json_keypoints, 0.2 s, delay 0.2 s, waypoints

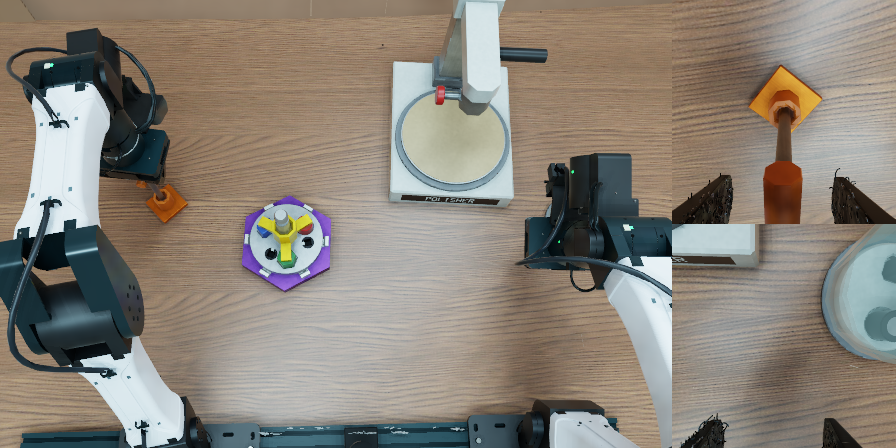R 264 -266 125, 31 -4 -95, -6 -100 2, 42. L 385 313 125, 1 0 -100, -16 -99 0, 44. Camera 26 45 903, 33 -1 -94, -3 -100 1
{"right": {"points": [226.8, -260.5, 238.6, 265.4, -234.8, 123.8, 261.6, -296.3, 125.3]}, "left": {"points": [383.9, 314.0, 244.8, 379.9, 281.8, 124.9, 390.5, 345.2, 124.7]}}

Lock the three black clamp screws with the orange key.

{"right": {"points": [226.4, -260.6, 238.1, 264.5, -234.5, 123.1, 261.1, -296.1, 124.6]}, "left": {"points": [384.4, 312.7, 249.5, 380.9, 281.5, 129.4, 391.8, 344.1, 129.6]}}
